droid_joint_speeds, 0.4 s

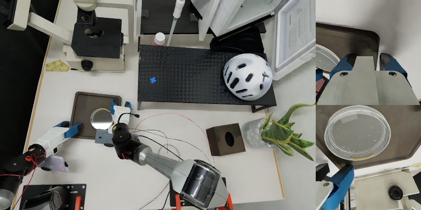R joints 58 114 -68 -59 33 74, 366 48 21, 62 9 -78, 11 97 20, 43. L joints 16 67 -17 -51 29 20, 277 241 12, 50 -31 -81, 13 95 -29, 39. Camera 152 -5 854, 24 -13 -96, -3 -99 13

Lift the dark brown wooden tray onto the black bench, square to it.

[0.00, 0.01, 0.00, -0.01, 0.00, 0.01, 0.70, -0.02, 0.00, 0.01, -0.02, -0.04, 0.01, 0.72]
